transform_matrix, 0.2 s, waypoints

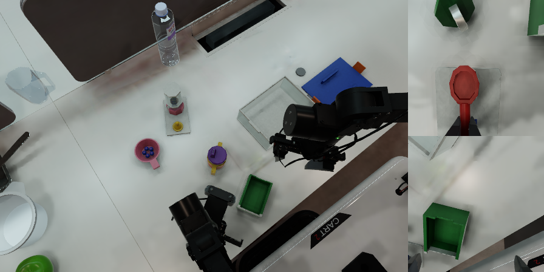R 234 5 128, -1 19 -98, -73 -67 -12, 76. L 235 253 35, 13 -20 -97, -84 -54 0, 7. Camera 206 291 772, 30 -21 -93, -57 -82 0
right matrix: 0.684 -0.730 -0.008 0.234 -0.716 -0.673 0.188 0.005 -0.143 -0.123 -0.982 0.128; gripper: 0.076
left matrix: 0.526 -0.840 0.131 0.235 -0.816 -0.542 -0.201 0.253 0.240 -0.001 -0.971 0.035; gripper: 0.007

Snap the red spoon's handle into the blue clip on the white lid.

right gripper: 0.075
left matrix: 0.521 -0.843 0.133 0.236 -0.815 -0.538 -0.215 0.250 0.253 0.003 -0.968 0.035; gripper: 0.000
